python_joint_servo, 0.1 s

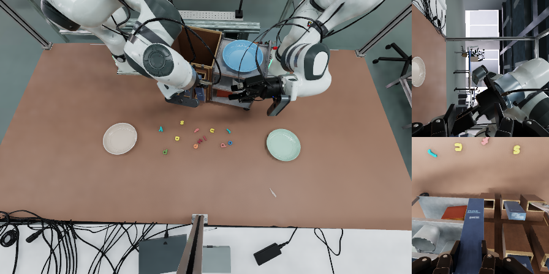R joints 6 35 51 -74 2 91 65, 397 -14 341, -46 20 -86, -24 -97 -10, 33. L joints 76 21 -102 -131 -99 129 47, 496 120 430, 17 -99 1, 0 1 100, 56. Camera 837 26 930, -32 0 -95, -2 100 1
right.servo_j([0.097, 0.611, 0.895, -1.294, 0.032, 1.585, 1.132])
right.gripper.move(0.033)
left.servo_j([1.330, 0.360, -1.773, -2.294, -1.736, 2.244, 0.812])
left.gripper.move(0.056)

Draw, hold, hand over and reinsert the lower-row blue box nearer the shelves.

right.servo_j([-0.003, 0.558, 0.938, -1.314, 0.099, 1.631, 1.028])
